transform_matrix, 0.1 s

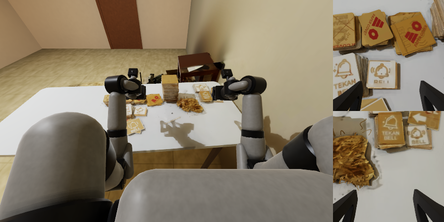R 564 -217 178, 69 0 -73, 0 -100 0, 59. L 566 215 182, 69 0 -72, 0 -100 0, 59. Base. Camera 66 59 577, 69 0 -72, 0 -100 0
right matrix: 0.727 -0.002 0.686 0.564 -0.002 -1.000 -0.001 -0.217 0.686 -0.001 -0.727 0.178; gripper: 0.059
left matrix: 0.722 0.003 0.692 0.566 0.000 -1.000 0.004 0.215 0.692 -0.003 -0.722 0.182; gripper: 0.059
base: 0.000 0.000 0.000

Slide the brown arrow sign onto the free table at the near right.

right matrix: 0.726 -0.002 0.688 0.564 -0.003 -1.000 0.000 -0.217 0.688 -0.002 -0.726 0.178; gripper: 0.060
left gripper: 0.060
base: 0.009 0.003 0.000
